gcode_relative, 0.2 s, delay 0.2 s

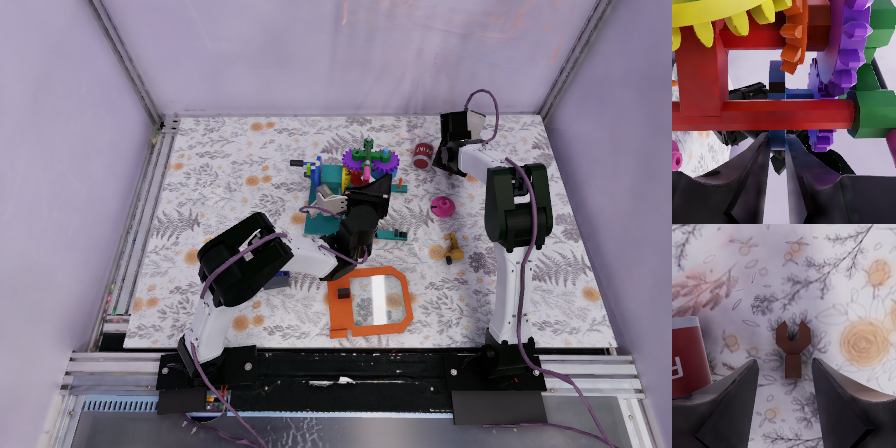R 550 -284 34, 63 -29 -72, -44 -90 -2, 42. L 390 -80 180, 99 -15 -3, 3 0 100, 10. Camera -194 15 965, 51 2 -86, 1 -100 -1

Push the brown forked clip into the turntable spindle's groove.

T1 G91 G1 X-0.2 Y-0.2 Z0.1 A0.0 B-0.2 C0.0 S41.8
T2 G91 G1 X0.0 Y0.0 Z0.0 A0.0 B0.0 C0.0 S0.0
